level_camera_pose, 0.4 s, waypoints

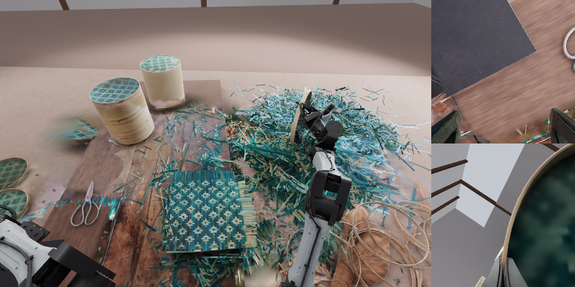R 366 515 729, -36 -30 88, 38 82 43, 4. L -563 654 208, -38 91 16, 39 0 92, 71. Camera 847, 0 71 70, 100 1 0
R591629432464470588538582543004 L359663302462591516539500592071

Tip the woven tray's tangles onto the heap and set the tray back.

R603624425476449582525579556000 L360664302462591517539500592070
